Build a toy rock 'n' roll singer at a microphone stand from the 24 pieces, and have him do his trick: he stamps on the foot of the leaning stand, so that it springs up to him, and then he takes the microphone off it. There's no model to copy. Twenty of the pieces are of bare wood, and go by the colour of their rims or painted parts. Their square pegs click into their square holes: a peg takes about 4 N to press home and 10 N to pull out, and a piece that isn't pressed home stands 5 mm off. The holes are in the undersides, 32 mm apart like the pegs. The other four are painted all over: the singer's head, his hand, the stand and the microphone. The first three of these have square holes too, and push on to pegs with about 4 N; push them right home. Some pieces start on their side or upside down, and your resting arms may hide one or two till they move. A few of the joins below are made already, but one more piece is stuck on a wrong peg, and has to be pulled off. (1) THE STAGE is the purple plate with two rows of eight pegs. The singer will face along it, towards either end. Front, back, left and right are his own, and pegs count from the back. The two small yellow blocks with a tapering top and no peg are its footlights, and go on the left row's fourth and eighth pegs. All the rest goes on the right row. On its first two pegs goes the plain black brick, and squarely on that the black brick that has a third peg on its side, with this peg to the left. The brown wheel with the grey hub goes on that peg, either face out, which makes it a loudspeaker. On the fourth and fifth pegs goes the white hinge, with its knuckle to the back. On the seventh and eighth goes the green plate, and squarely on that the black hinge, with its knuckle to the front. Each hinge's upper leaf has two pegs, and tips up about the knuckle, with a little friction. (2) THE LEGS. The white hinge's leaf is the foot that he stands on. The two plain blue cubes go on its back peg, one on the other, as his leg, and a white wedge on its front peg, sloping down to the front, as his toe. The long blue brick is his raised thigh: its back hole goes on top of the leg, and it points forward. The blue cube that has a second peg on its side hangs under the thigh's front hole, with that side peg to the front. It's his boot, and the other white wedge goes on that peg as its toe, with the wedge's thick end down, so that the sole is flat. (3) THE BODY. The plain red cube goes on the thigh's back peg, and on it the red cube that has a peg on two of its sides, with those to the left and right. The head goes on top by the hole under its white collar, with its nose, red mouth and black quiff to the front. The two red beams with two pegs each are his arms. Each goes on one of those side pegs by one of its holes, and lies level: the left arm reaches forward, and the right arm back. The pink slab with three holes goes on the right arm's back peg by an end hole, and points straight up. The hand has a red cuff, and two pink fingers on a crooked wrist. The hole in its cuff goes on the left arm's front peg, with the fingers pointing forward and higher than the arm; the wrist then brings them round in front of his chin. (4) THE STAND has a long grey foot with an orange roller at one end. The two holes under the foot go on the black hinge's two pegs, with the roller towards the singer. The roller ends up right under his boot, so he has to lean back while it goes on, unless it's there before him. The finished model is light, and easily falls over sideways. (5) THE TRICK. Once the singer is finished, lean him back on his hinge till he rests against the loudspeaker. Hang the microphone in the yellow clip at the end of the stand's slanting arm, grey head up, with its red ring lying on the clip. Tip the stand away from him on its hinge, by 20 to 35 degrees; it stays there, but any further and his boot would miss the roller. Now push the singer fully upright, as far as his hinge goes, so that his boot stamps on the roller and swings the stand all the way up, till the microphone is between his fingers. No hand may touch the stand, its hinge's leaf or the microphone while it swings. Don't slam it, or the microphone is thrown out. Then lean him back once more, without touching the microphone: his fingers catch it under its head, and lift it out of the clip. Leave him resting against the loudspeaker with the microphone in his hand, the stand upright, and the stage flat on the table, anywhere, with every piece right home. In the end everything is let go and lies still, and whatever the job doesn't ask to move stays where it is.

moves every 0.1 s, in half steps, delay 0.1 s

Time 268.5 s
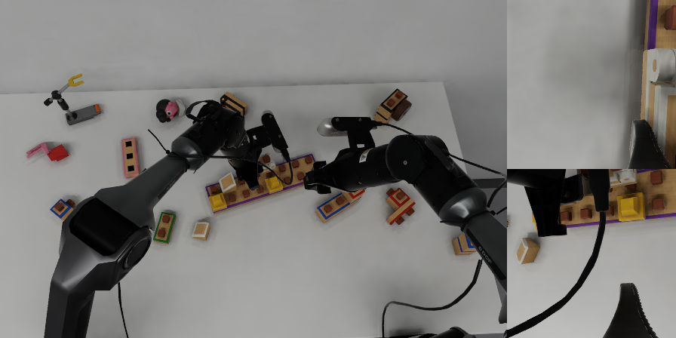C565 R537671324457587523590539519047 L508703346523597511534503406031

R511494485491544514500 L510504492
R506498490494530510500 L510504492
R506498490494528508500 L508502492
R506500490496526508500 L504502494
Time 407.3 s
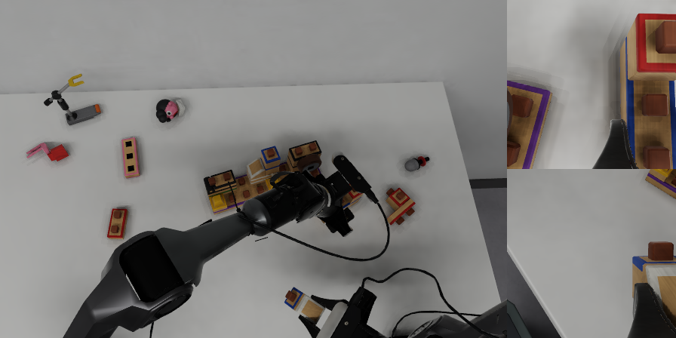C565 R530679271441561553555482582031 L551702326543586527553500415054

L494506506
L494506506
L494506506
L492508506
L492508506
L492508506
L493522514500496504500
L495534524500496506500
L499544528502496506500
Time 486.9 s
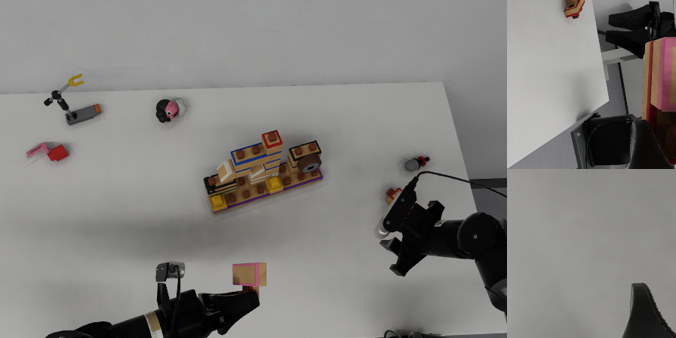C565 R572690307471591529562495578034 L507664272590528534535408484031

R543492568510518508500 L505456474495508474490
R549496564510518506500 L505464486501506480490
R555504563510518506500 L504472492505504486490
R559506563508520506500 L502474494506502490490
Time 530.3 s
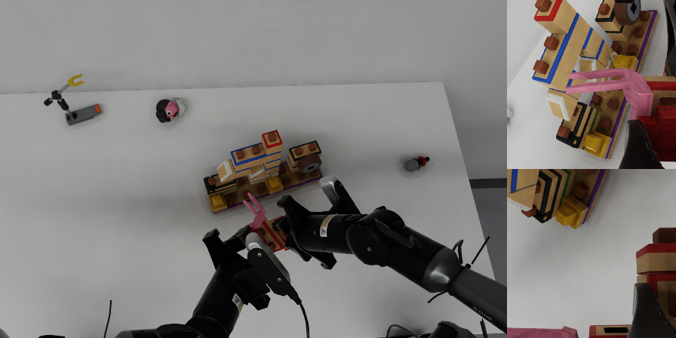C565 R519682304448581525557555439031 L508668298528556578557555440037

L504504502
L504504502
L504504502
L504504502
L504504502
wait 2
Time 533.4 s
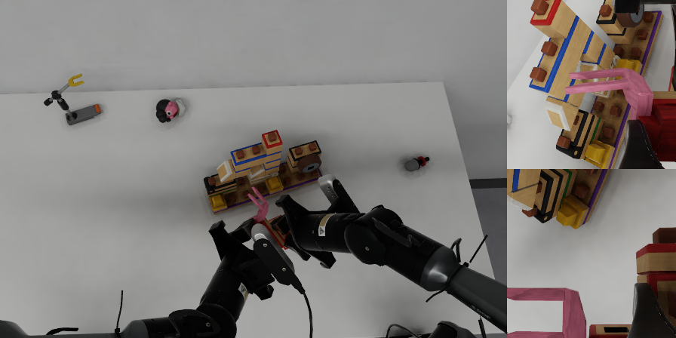C565 R519682304448582525558555439031 L510671302527556578556556440037

R485478485502492506490 L487526511498496508490
R488484489502494504490 L490522508498498506490
R492488494500496504490 L492518506498498506490
R494490496500498502490 L494514504
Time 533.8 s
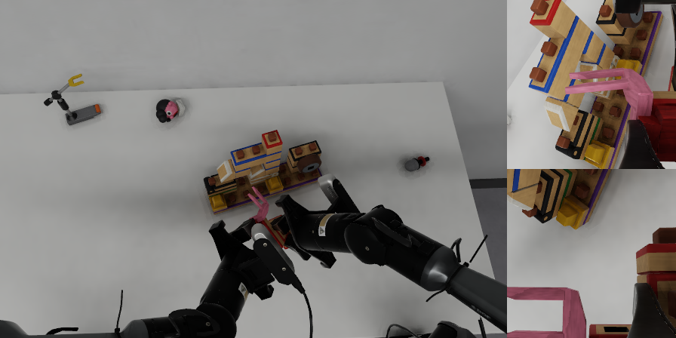C565 R519682304448582525558555440031 L510671302527556578556556439037

R496494498 L496510502500498504490
R498496500500502502490 L498506502500500502490
R502500502 L502500502
R502502502 L502500500
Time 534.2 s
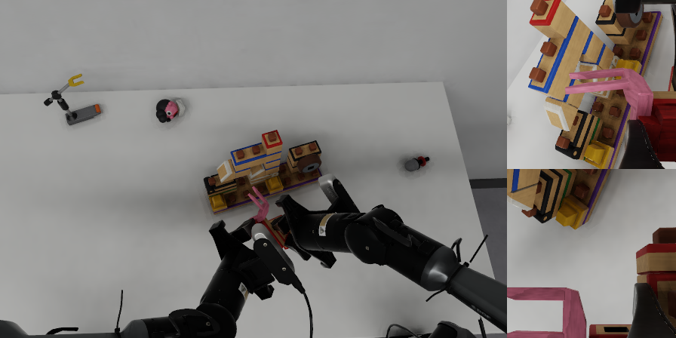C565 R519682304448582525558555439031 L510671302527556578556556439037

hold
hold
hold
hold
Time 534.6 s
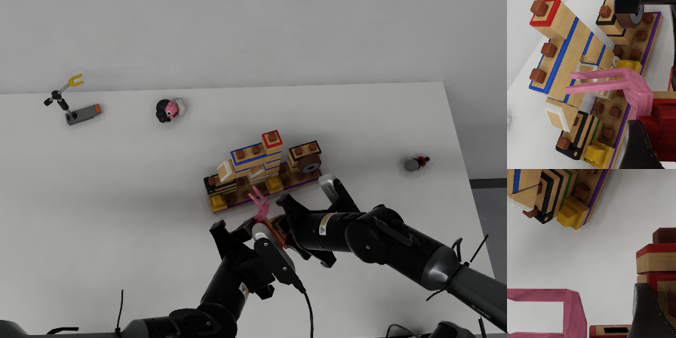C565 R519682304448582525557555439031 L510671302527557578556556439037

hold
hold
hold
hold
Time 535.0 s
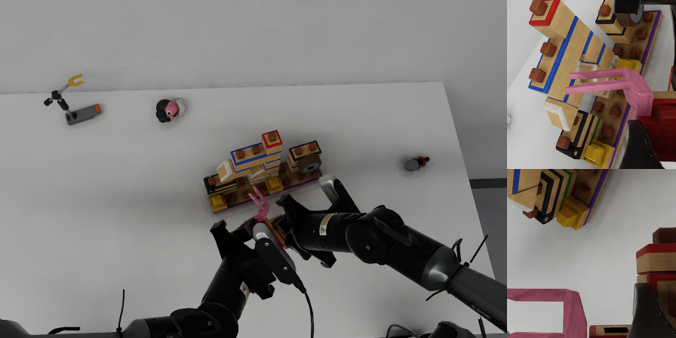C565 R519682304448581525557555439031 L510671302527557578556557439037

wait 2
L500498500
L500498500500500500514
L500500500500500500505
hold
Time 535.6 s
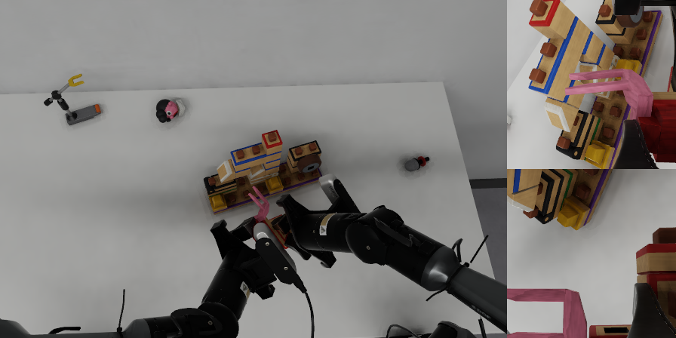C565 R519682304448581526557556440031 L510671302527557578556557439045

hold
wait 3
L488496489500500502500
L479490479500498504500
L476474463
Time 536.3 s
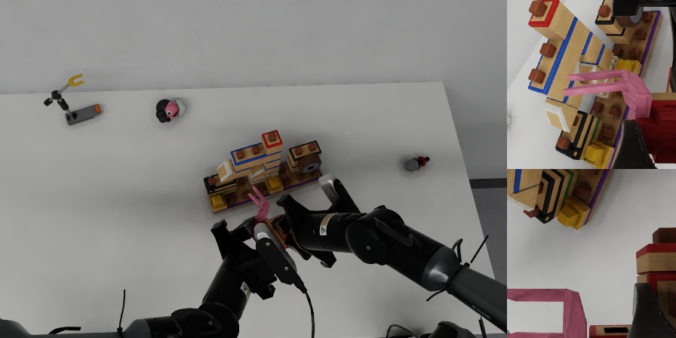C565 R519682304448581526557556440031 L510671301527557578555557439042

L476458451500498500500
L451470470500492498500
L428484495498486498500
L409498512498480500500
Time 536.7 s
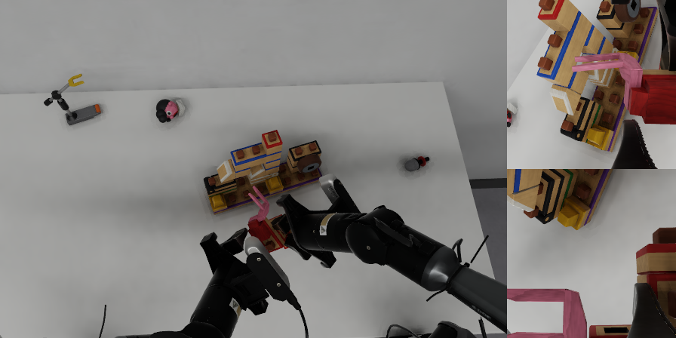C565 R519682304448581526557556439031 L504666296525557578557556440042

L425504512498484500500
L423506514498480500507
L417506518496478498507
L405506519496474498500
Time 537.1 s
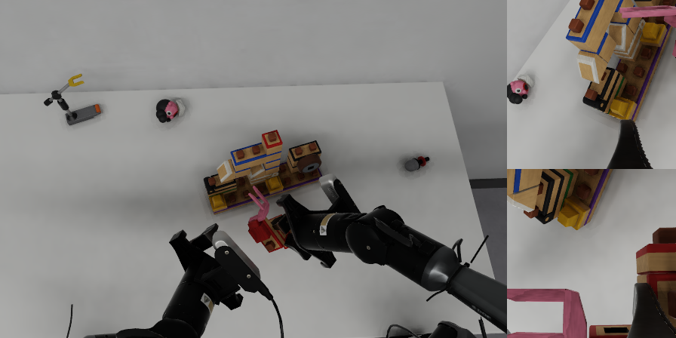C565 R519682304448581526557556439031 L492666298518558579562556445048

L427504515498478498500
L427504517498476498505
L421506520496470496505
L415506522496468494500
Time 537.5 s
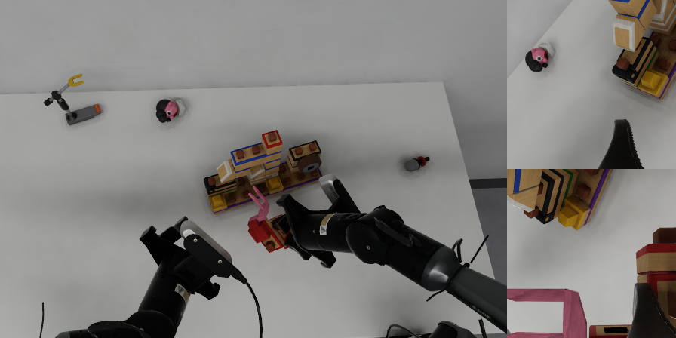C565 R519682304448581526557556439031 L480667302509559580570554453053

L417500528496462492506
L420494532496456492506
L432492541496452492508
L444488547496450492506
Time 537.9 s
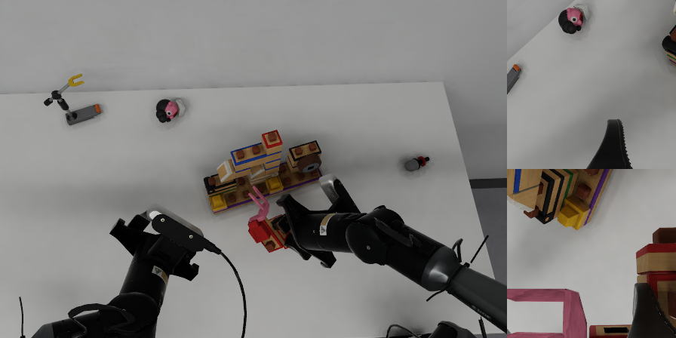C565 R519682304448581526557556439031 L468666307493561579581550469061

L463486558496452492508
L477486567496452492506
L490488576496454492508
L498494580498458492506
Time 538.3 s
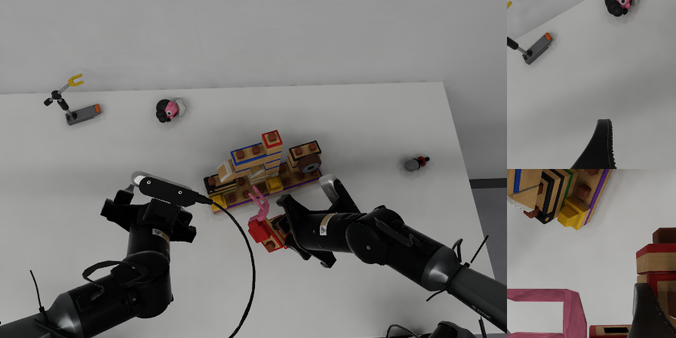C565 R519682304448581526557556439031 L463664319475563574588546490072

L503498570498466492500
L505504570498470494506
L506508574500470494506
L506512578500470494500
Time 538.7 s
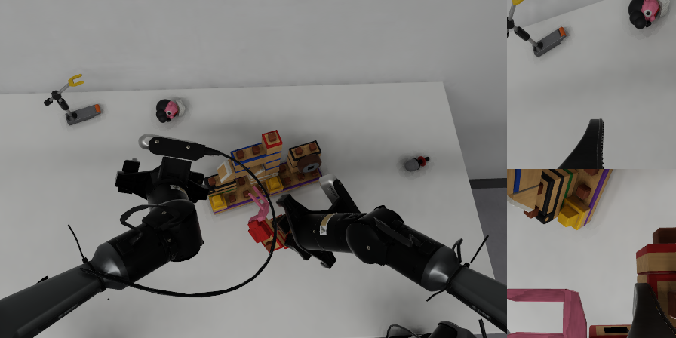C565 R519682304448581526557556439031 L465664332465565568590543506080

L501510554500478496500
L501516554500482496500
L503522560500480496500
L504528574500478494500
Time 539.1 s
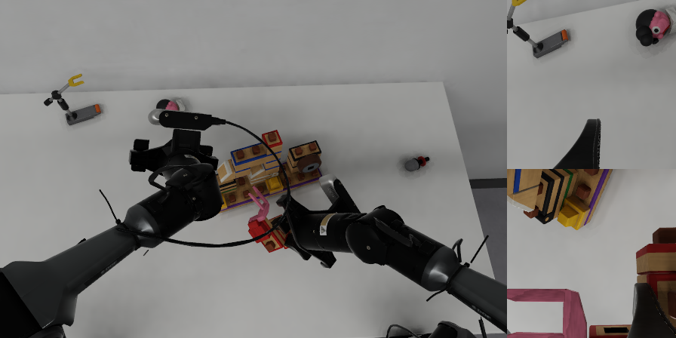C565 R519682304448581526557556439031 L467667343459565564590541516080

L500520550500482496500
L498524550500484496500
L497530556500482496500
L499540568500480496500
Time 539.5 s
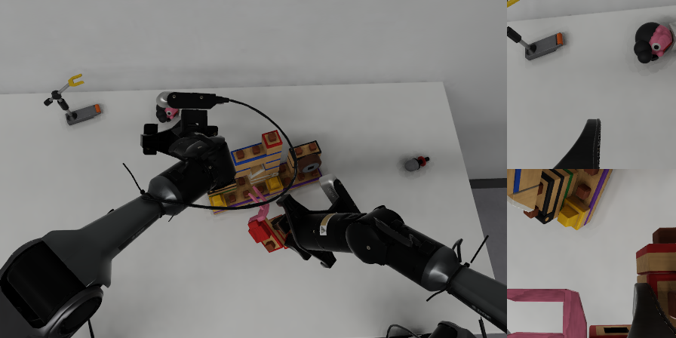C565 R519682304448581526557556439031 L468672353455566560589539523080

L496530546500484498500
L492534544500486498500
L492538550502486496500
L493548560502484494500
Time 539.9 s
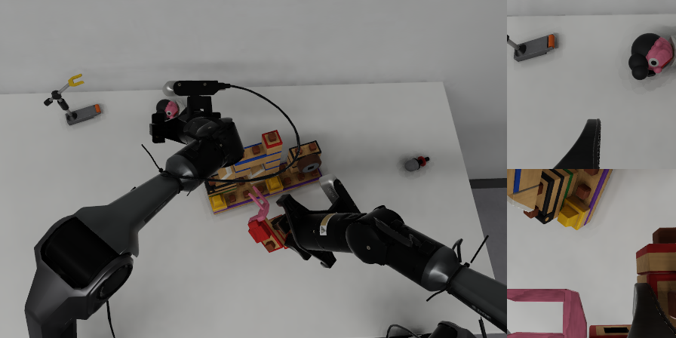C565 R519682304448581526557556439031 L467679363452567557587538530080

L492534542500486496500
L492538540500488496500
L490544542502488496500
L490550546502488498500
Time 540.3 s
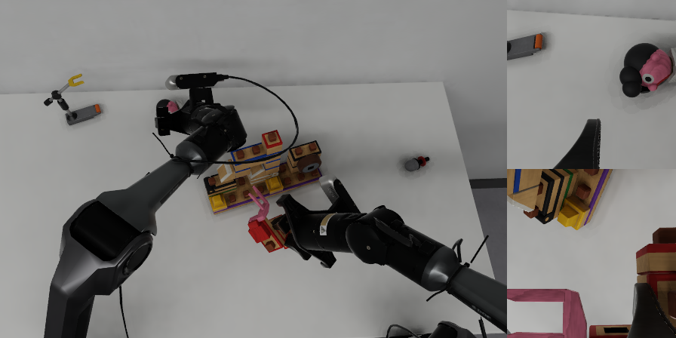C565 R519682304448581526557556439031 L467686371449567554586536536080

L488542537500488498500
L487532529500492498500
L485524521500494498500
L485522519
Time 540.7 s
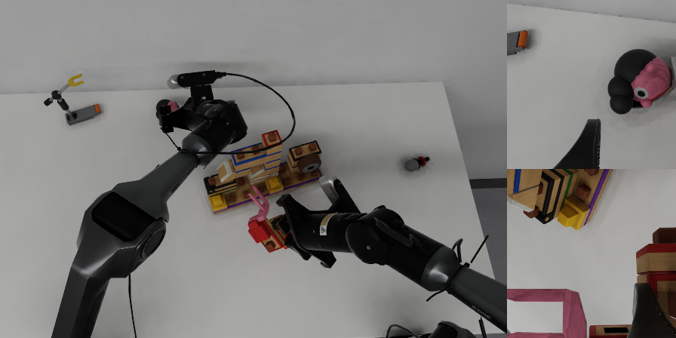C565 R519682304448581526557556439031 L465694376447568551585536540080

L487520517
L491516518
L493510516502500498500
L495508516
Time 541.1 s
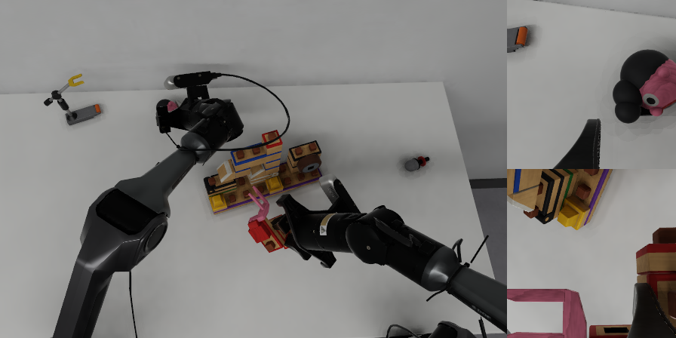C565 R519682304448581526557556439031 L462698378446568549583537541080

L497508516
L497508516
L497506512502500498500
L500502510
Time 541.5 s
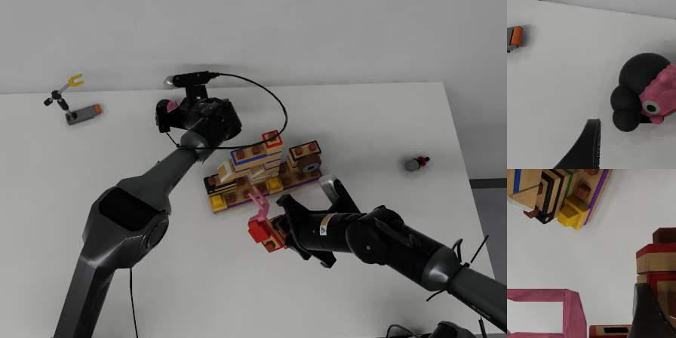C565 R519682304448581526557556439031 L461700380446568549583536542080

L500498506
L500494506
L502494504
L500496504
L502496504
L502496504
L500496504
L500496504
L502496504
L502496504
L500496504
L502496504
L491508514
L485516521504502498500
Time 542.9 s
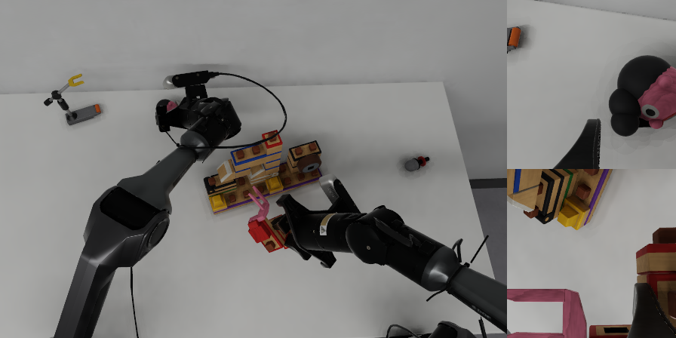C565 R519682304448581526557556439031 L461700380446568549583536542080

L483518525
L483516525
L487512521
L489508519
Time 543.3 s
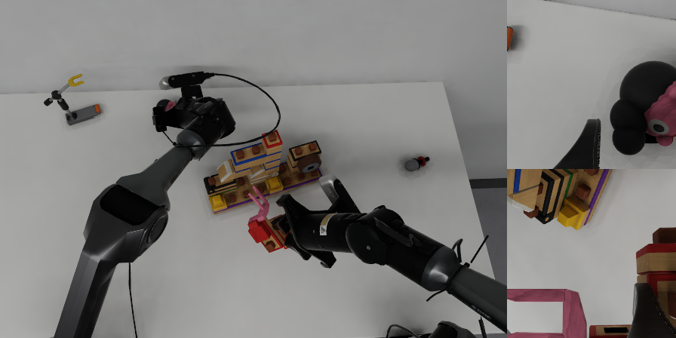C565 R519682304448581526557556439031 L458705383446568549583535542080

L491504520504504500500
L491502520504504500500
L491502518504504500500
L495498514
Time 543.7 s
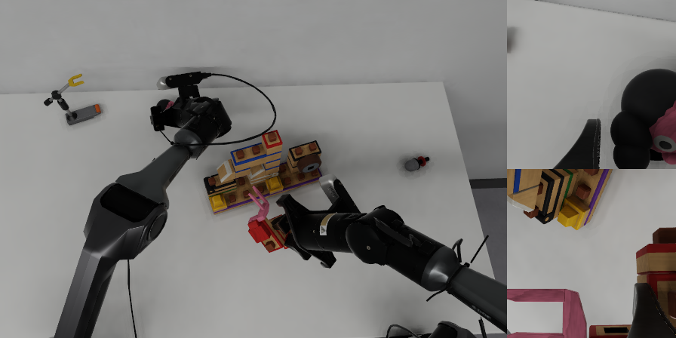C565 R519682304448581526557556439031 L456707385447568550584535542080

L498496510
L500494506
L498496502500500502500
L498496502
L498494502
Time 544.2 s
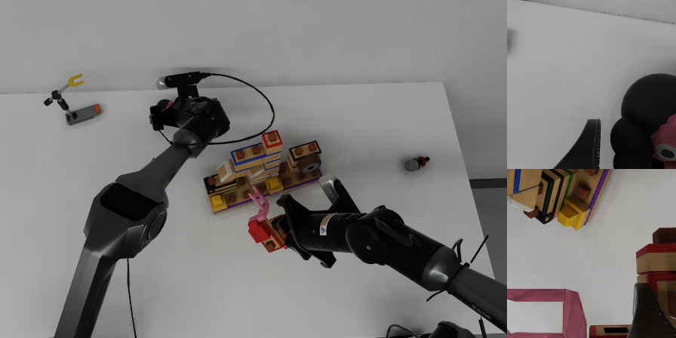C565 R519682304448581526557556439031 L456707386447568550584534542080

L498494502
L498494502
L498494500
L498494500
L498494500
L498494500
L498494500
L498494500
L498494500
L498494500
L498494500
L498496500502500500477
L498496500502500500477
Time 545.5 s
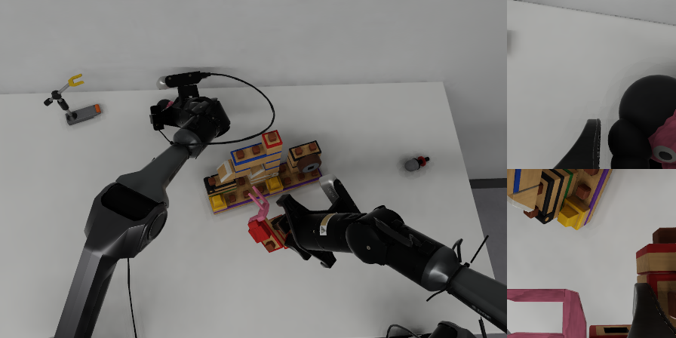C565 R519682304448581526557556439031 L456707386447568550584535542069

L500496502500500500488
L502496504502500500489
L502496504502500500489
hold
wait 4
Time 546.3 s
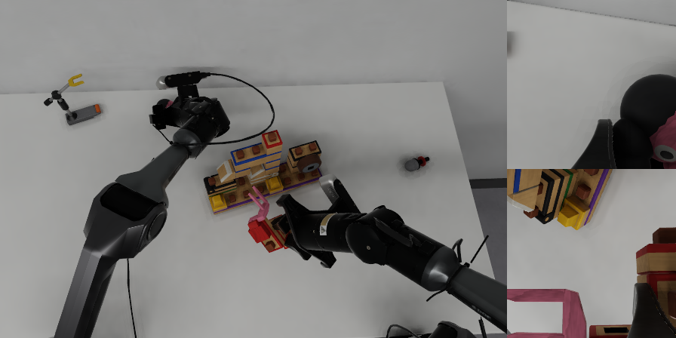C565 R519682304448581526557556439031 L456707386447568551584535542068

hold
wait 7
R500496508504494496490 L500474500502500498490
R499490516506488492490 L502450502504500498490
R499478520515478487490 L500428502
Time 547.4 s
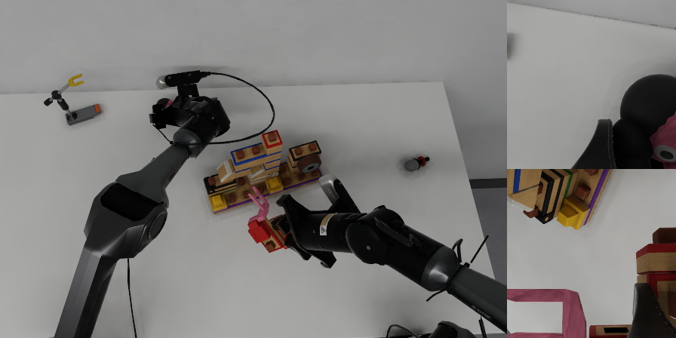C565 R519682304448582525558556441031 L456705386446567551584535542068

R499470524521470481490 L500412504504504496490
R507462522525466479490 L508416510502520494490
R515456519527464479490 L517426517500536494490
R519458515527464477490 L521434519500546496490
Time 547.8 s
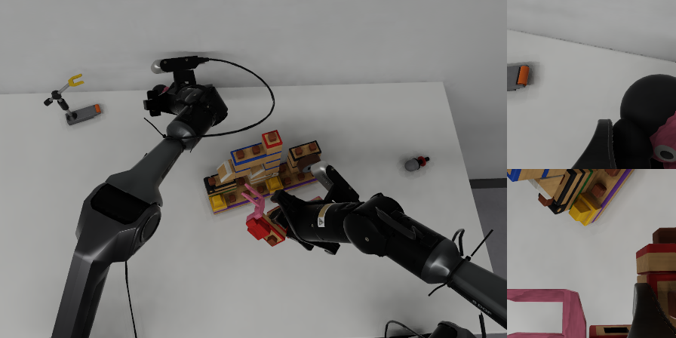C565 R519676307451583526573555459031 L456692387450567555587535536068

R523456515527464477490 L525440519500552498490
R523454519527466477490 L525444511502552500490
R523452521527466475490 L524446507504552502490
R523454527525468473490 L524448501506550502490
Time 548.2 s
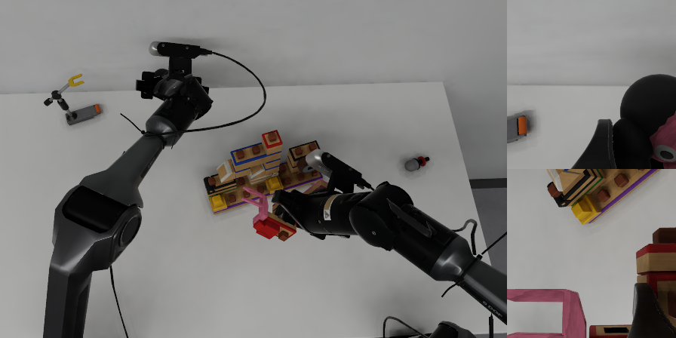C565 R523670309456585528585550481031 L459683390466567566592537510068

R520454533525468473490 L524450499506550504490
R516450543525470471490 L524452493508550504490
R514450551526470469490 L523452489510548506490
R507450562526472469490 L523454485512548507490
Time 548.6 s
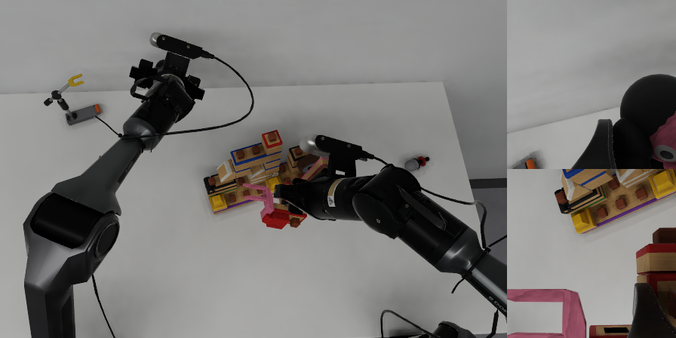C565 R525661314463587533592538503031 L461676389482564575590542486068

R503450572524472467490 L523456481512546507490
R501466554517482477490 L519466487510532502490
R497472558515486479490 L519470485510528502490
R491472568515486477490 L517472481512528503490
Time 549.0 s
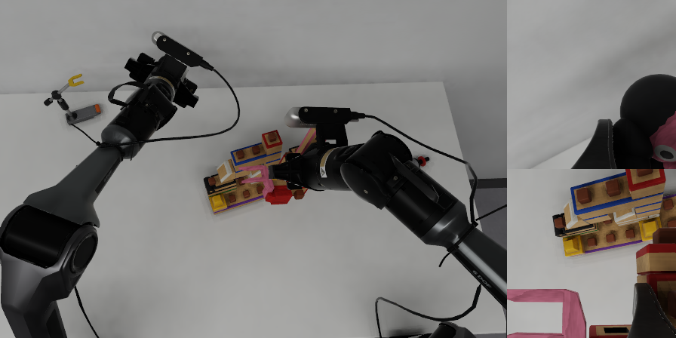C565 R524655323470588538595525518031 L463671386494560579583548470068

R488470574515486477490 L515472479512530503490
R484478579515486477490 L515468477514530503490
R480486583513488479490 L515466475514530503490
R478492585513488479490 L517468473514528503490
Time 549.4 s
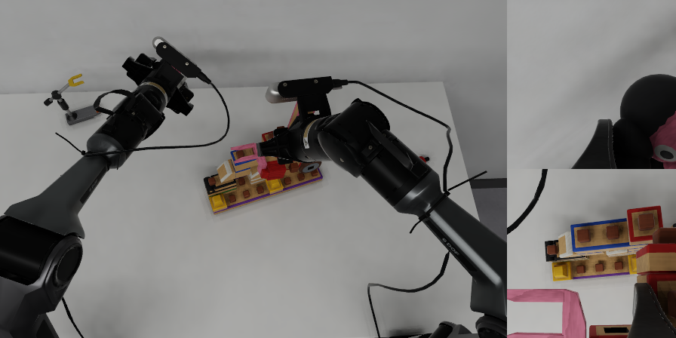C565 R520651335477588542596512527031 L464668382504557582574554460068

R480518575511492481490 L518466467518532505490
R483542565509494484490 L516464459522536507490
R490538546506496490490 L514468469518526503490
R491528530508496494490 L512464465522526505490
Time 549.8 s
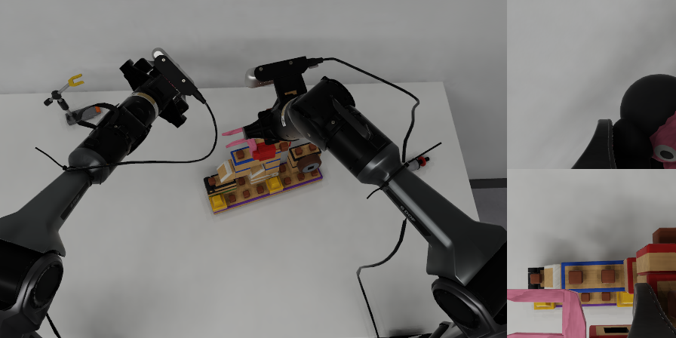C565 R516657345483589543595503531031 L466664376515551585561562452068

R493520516510496498490 L510462456526528505490
R498514510508498498490 L511462444530534509490
R500506506 L511458438533534512490
R500496506 L509456432537532514490
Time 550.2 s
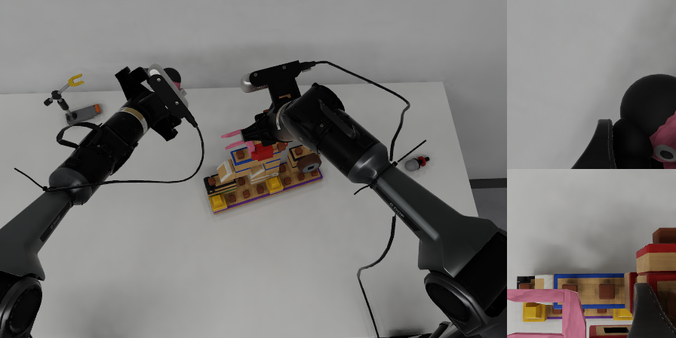C565 R516660346484588545595501532031 L466660368525542587549572451068

R500494506 L505456428539530514490
R500494504 L503454432539524512490
R500494504 L501456442536520508490
R500492504 L500460452532516506490
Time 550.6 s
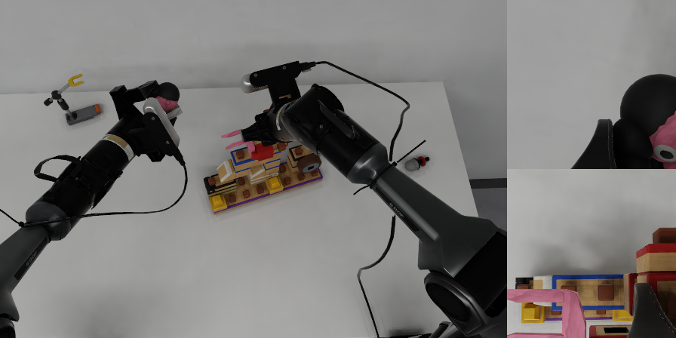C565 R516660347484588545595500532031 L467656357535529589532585459068

R500492504 L499470470522508499490
R500492504 L501472474518506499490
R500492504 L499474474518504499490
R500492504 L499474474516504497490
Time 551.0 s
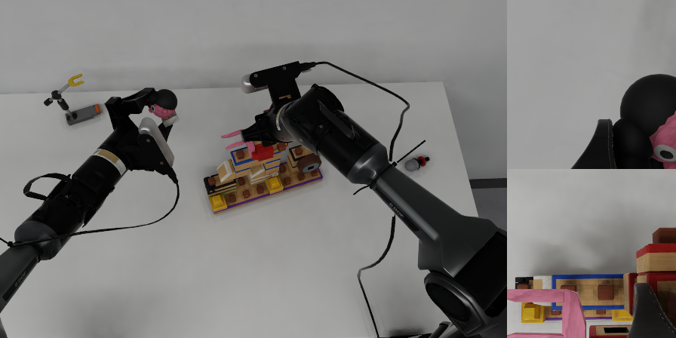C565 R516660347484588545595500532031 L466653352539523589526590466068

R500492504 L499474478516504497490
R498492504 L497474482514504495490
R498496502 L497476482514502495490
L499476480514502497490
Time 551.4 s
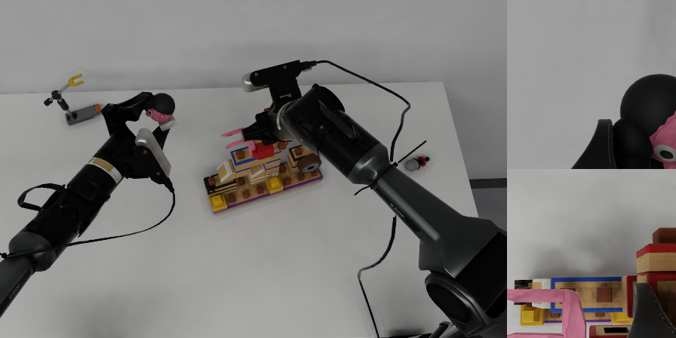C565 R516660347484587547595500532031 L466651349540518590524593471068

L501478482514504497490
L501480488510502494490
L500482492508500492490
L500484494506500492490
